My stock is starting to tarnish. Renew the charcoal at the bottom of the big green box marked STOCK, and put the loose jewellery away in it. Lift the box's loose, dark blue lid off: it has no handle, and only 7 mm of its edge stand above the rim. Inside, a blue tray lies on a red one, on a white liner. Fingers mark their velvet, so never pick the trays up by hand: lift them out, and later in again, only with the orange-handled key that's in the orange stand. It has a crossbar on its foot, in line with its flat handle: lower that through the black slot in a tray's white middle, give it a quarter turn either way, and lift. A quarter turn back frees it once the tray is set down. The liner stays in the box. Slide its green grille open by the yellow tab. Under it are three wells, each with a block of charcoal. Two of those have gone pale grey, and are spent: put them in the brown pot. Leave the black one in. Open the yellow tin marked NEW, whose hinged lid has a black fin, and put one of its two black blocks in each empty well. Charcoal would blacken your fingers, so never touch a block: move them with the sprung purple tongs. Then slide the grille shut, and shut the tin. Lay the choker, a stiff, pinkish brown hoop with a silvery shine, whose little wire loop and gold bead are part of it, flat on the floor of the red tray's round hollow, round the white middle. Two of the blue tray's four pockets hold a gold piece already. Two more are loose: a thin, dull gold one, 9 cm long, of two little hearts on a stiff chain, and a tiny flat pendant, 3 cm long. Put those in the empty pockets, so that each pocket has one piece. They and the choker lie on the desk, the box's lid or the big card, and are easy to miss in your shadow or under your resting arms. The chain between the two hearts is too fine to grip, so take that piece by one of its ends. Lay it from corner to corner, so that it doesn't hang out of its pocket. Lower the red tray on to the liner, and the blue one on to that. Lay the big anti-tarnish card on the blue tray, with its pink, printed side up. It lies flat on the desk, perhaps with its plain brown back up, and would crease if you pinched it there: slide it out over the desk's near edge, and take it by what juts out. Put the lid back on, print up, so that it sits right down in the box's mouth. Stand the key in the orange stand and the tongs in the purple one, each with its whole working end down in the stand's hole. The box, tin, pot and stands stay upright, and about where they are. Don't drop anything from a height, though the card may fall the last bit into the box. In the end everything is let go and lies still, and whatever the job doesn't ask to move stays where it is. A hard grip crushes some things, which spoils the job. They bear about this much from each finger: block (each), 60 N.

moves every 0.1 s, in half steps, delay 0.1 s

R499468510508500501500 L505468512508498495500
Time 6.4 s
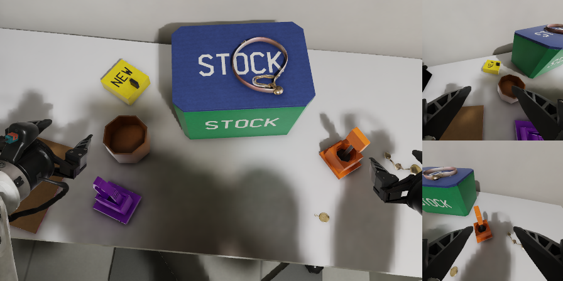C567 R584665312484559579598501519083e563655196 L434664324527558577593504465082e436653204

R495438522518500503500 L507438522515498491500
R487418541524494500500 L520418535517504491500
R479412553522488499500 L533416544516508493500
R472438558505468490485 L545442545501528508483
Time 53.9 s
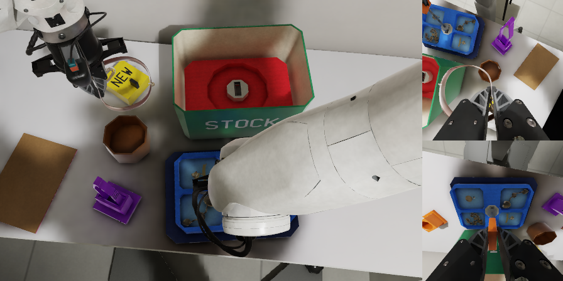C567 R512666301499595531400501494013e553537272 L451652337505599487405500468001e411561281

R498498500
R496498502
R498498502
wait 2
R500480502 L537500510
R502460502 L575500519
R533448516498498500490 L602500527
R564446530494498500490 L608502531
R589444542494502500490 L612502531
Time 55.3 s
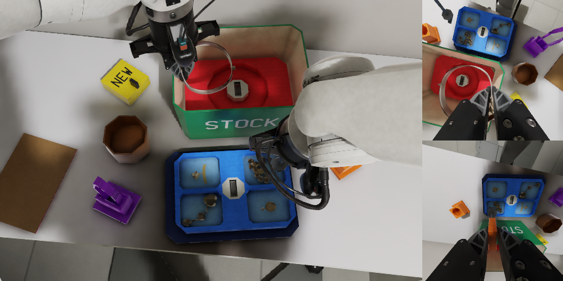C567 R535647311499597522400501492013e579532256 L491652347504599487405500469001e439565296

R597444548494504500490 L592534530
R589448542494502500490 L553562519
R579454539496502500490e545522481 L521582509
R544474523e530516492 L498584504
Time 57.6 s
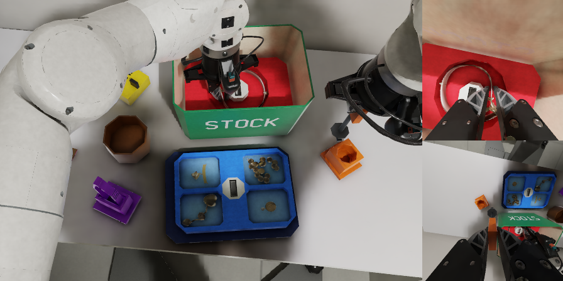C567 R558634321499599517400500493013e592535248 L507683353503599487403500474009e461587302

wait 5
L500480500
L500460500
R477488522 L494446502502490496500
R455476543 L490444501499482492500
R428462569 L474432502497462482512
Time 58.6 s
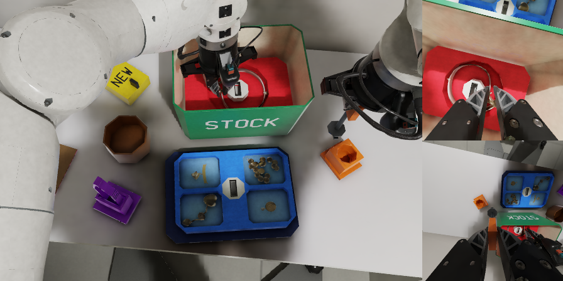C567 R555633323499599516400500494013e589534251 L506676352505599486405501469009e456582302

R413460582 L464420502496446476512
R408486588 L452418505496440476518
R411514586 L458422499496440474512e377476466
R423552571e448554588 L444438500496440474511e373494456
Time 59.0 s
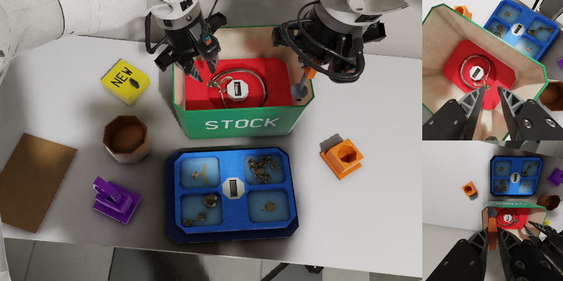C567 R537628339499599517400500493013e573534264 L497660354526596490427513433027e436573298

R430574565e462570585 L438450502496440474506
R434590557 L428468503496440474500
R433590555 L420480505498440474500
R445580548 L418500503496438474500
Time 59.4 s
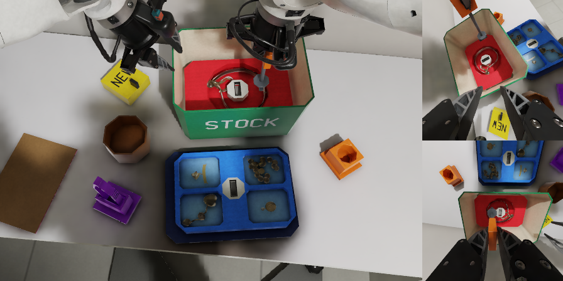C567 R523643352499599517400501493013e562547279 L482651356546589505469521407035e412574287

R453570543 L422514503496438474500e415550427
R474538526e484548527 L430536501494438474500e429558431
R491512509e503522512 L442548500494440474500
R496496504 L454566499494440474500
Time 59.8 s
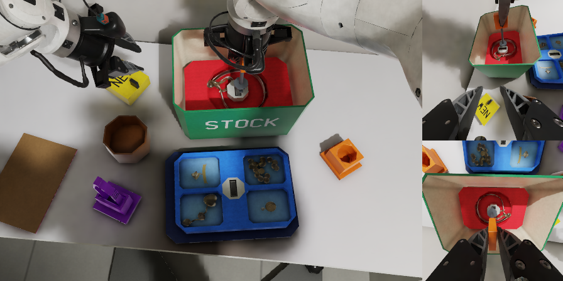C567 R516655358500599516400501493013e555558287 L465656358554579527520520404035e395583272

R498496502 L460578501496438474500
L462588497494438476500
R498498504 L464588498494440476500
R498498502 L472574498495452480500
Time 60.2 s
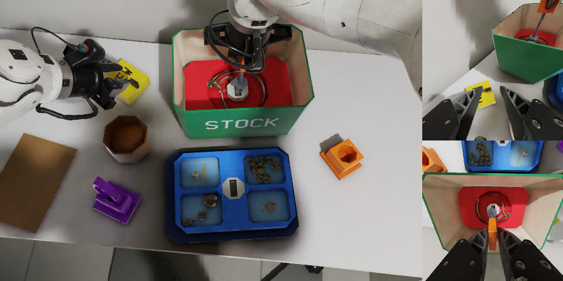C567 R516654359499599516400500493013e556558287 L455673359550570551565509424035e390591264

L476560498497460484500e497536492
L488530501499478492500e497524492
L498510496
L502492504
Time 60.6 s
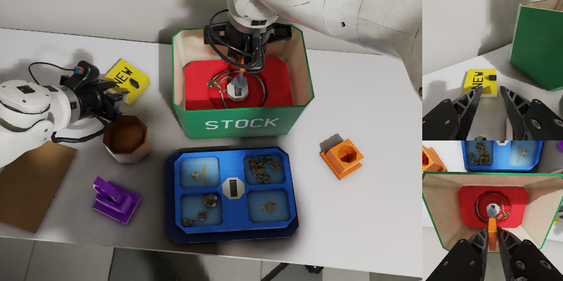C567 R516654359499599517400500493013e556558287 L451683358543567560581500441035e389596263

L500496502
L500496502
L500496502
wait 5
R498508500498502500490
R494518500
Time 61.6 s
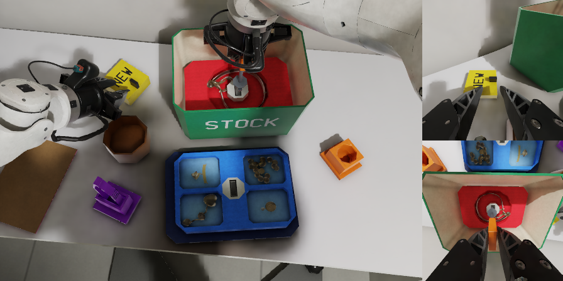C567 R515654359499599517400500493013e556558287 L451683359543567560581500441035e389596263

R496522498
R500520498
R504518500
R504520500
